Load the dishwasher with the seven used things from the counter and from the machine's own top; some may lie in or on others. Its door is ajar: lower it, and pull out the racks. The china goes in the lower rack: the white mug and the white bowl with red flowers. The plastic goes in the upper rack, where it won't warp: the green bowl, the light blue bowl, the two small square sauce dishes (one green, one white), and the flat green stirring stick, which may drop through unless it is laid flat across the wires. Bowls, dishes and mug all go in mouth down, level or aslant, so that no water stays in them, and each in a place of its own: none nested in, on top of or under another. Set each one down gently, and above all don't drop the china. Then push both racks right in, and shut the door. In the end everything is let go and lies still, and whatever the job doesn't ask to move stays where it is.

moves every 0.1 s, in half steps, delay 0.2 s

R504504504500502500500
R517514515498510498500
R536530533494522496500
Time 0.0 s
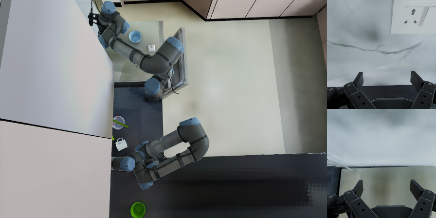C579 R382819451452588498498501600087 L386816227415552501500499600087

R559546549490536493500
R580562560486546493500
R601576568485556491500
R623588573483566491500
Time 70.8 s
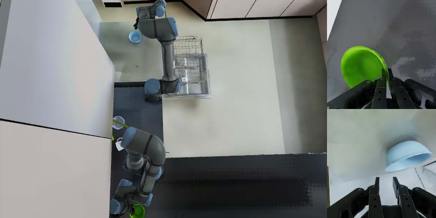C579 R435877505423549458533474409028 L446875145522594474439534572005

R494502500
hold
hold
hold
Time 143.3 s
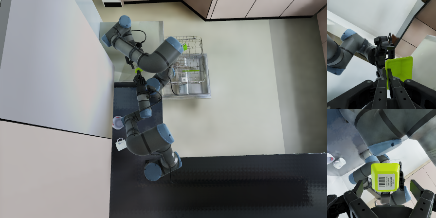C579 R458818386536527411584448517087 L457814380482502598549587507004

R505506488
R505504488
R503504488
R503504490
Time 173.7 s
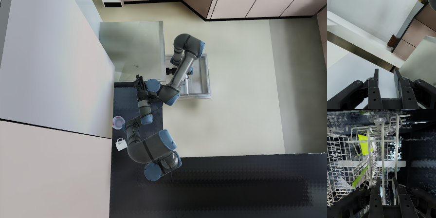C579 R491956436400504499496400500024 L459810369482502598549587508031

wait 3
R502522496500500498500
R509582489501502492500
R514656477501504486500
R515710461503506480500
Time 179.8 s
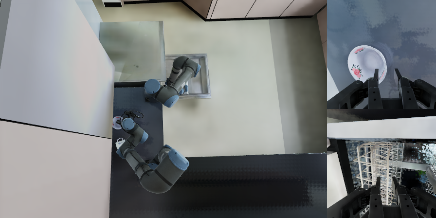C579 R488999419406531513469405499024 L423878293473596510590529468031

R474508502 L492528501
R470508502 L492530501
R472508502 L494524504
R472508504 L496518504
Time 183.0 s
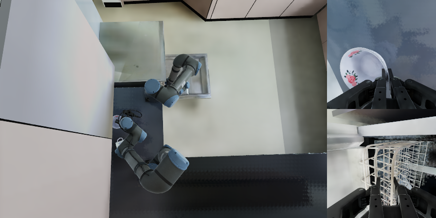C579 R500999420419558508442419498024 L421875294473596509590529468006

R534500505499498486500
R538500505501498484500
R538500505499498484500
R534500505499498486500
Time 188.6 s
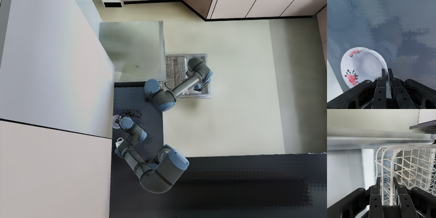C579 R575999423450587502413450496024 L421875294473596509590529468006

R536502501
R534502501500500498500
R526500500
R524500500
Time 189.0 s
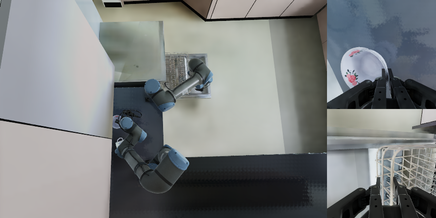C579 R581999424451587502413451496024 L421875294473596509590529468006

R528502500500498498500
R536502503
R534502503
R524500500
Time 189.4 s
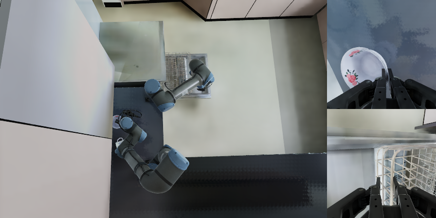C579 R586999424452588502412452496024 L421875294473596509590529468006

R518500501
R512500501
R506500500
R498498500
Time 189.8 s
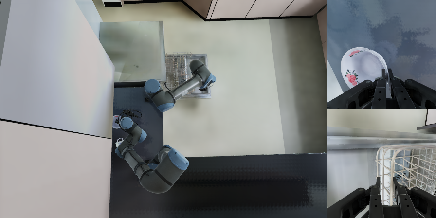C579 R590999424452588502412452496024 L421875294473596509590529468006

R500488498
R508478501
R516472503
R516474501
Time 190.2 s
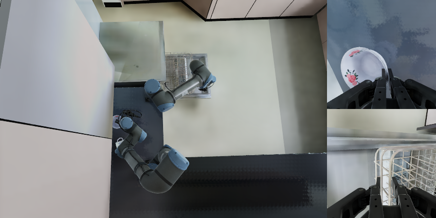C579 R590999423452588502412452496024 L421875294473596509590529468006

R514476501
R510482501
R510484501498500498540
R510486501498500498540
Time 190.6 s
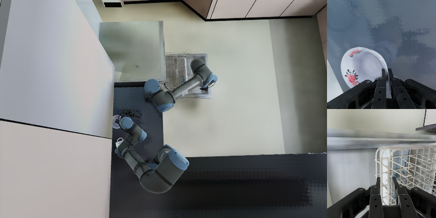C579 R592999424452588502412452496024 L421875294473596509590529468006

R512484501500500498540
R510484503500500500540
R508484501500500500538
R508486503500500500526
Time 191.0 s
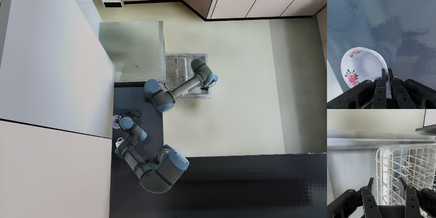C579 R593999423453588502412453496055 L421875294473596509590529468006

R508488503500500498514
R508490503
R508490501
R508490503
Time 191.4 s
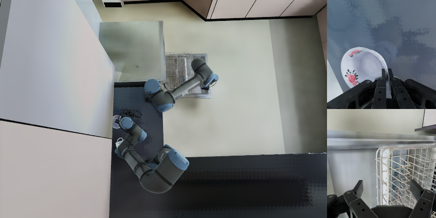C579 R594999423452588502412453496087 L421875294473596509590529468006

R506490500
R506490500
R506492500
R506492502
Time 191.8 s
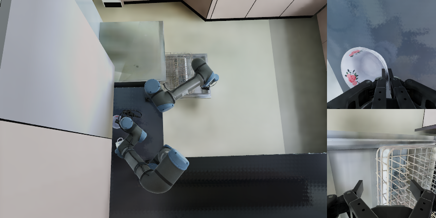C579 R595999423453588502412453496087 L421875294473596509590529468006

R506492502
R506492502
R506492500
R504492500
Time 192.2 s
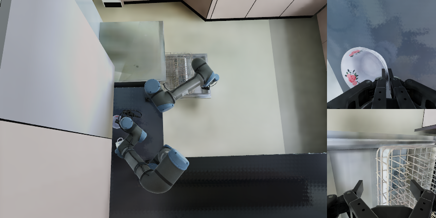C579 R595999424453588502412453496087 L421875294473596509590529468006

R506490500
R506492500
R506492500
R504494500
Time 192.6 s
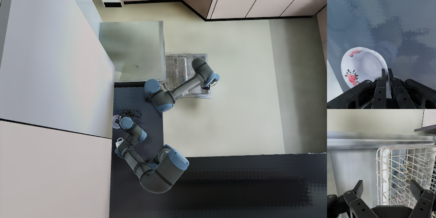C579 R596999423453588502412453496087 L421875294473596509590529468006

R504494502
R504496502
R504496502
hold
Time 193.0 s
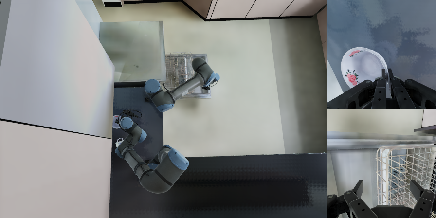C579 R596999423453588502412453496087 L421875294473596509590529468006

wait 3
L498498506504500502494
L492492523510496503494
L488484547518490505494
L482472575527484508494
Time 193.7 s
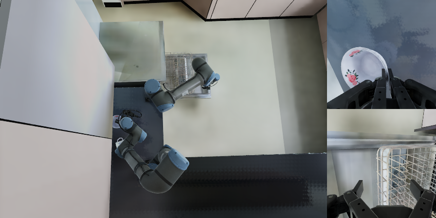C579 R597999424453588502412453496087 L421874295472595511590530468006

L481460599535480511494
L481450619545478509494
L488440633554478506494
L497430644562478503494
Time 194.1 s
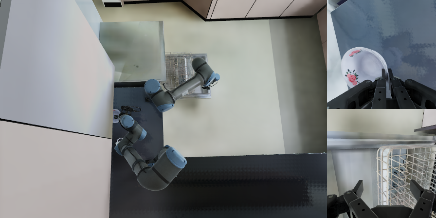C579 R596999424453588502412453496087 L417869309465590524591539484006

L509420653566480499494
L522412656569482495494
L537406651573486489494
L554402642573490483494
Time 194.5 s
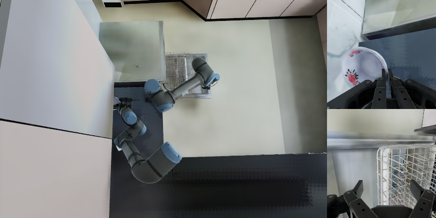C579 R596999424453588502412453496087 L417857331459577548590542509006

L568402631574496479494
L581402618570500475494
L589408601568506473494
L594416583562510471494
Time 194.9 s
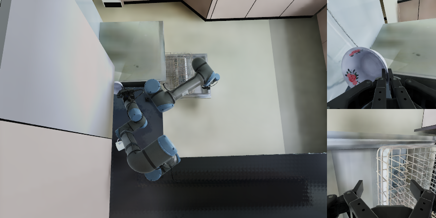C579 R596999424453588502412453496087 L427837361461548579592521533006

L595426567556514472494
L592436551548514474494
L581446538540514477494
L570458525532514480494
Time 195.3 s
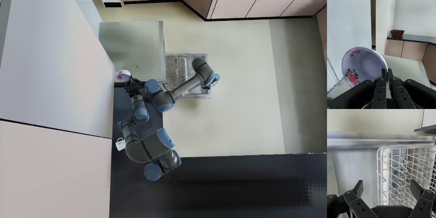C579 R596999424453588502412453496087 L444822375472519594595491530006

L553470516523512486494
L533484509515508491494
L514494505506504496494
L504500502
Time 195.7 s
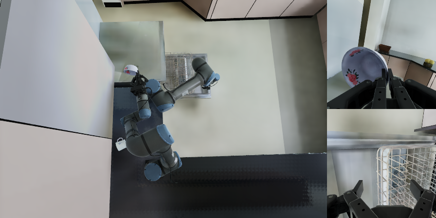C579 R596999424453588502412453496087 L456814380481503598595476519006

hold
hold
hold
R497486512502498502500
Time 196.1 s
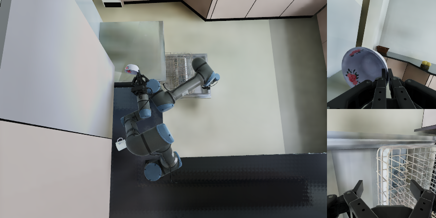C579 R596999424453588502412453496087 L457813380483502598595474517006

R491442545502490506500
R477378593503480512500
R456312635505470518500
R426262659506462523500
R444334606505474516500
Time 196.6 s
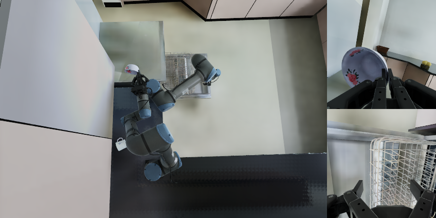C579 R594999434448586499415449489087 L457814380483502598595474517006

R420314604503470516500
R386276606502466520500
R397300595503470518500
R388302572503472518500
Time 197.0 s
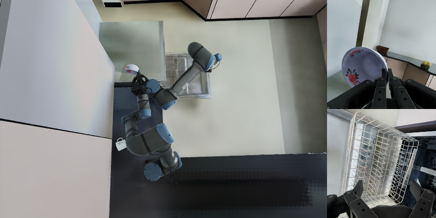C579 R580977456440579489426439472087 L457814380483502598595474517006

R363288556501470520500
R378312549501474516500
R388336528501478516500
R387346512499478516500
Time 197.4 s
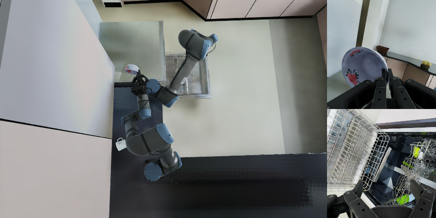C579 R557936470434571477441431457087 L457814380483502598595474517006

R367320510499474518500
R418390502499486510500
R464454499500494504500
R492490499
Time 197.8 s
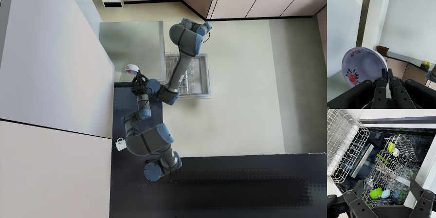C579 R537908473431564468454426451087 L457814380483502598595474517006

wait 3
R486492499500498502500
R448466496500488506500
R391428488497474514500
R336390472493460519500
